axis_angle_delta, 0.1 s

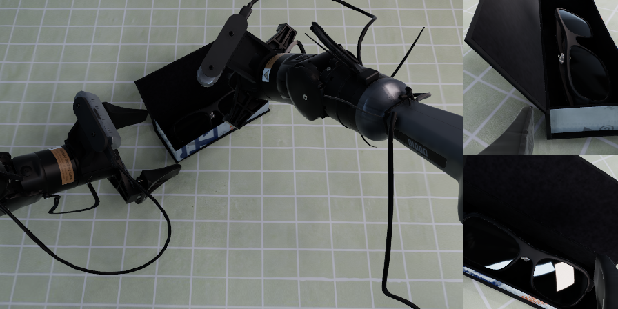R 422 16 100, 55 42 -72, 81 -48 34, 10. L 343 131 38, 52 -74 -42, -84 -55 -6, 94. Camera -23 -7 707, 46 4 -89, 4 -100 -2

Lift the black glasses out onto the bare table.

right position: -0.9 -0.4 0.1; rotation: -0.67 0.07 0.74 21.5; gripper: 1.1
left position: -0.5 1.7 1.9; rotation: 0.91 -0.32 0.26 15.6; gripper: 8.6
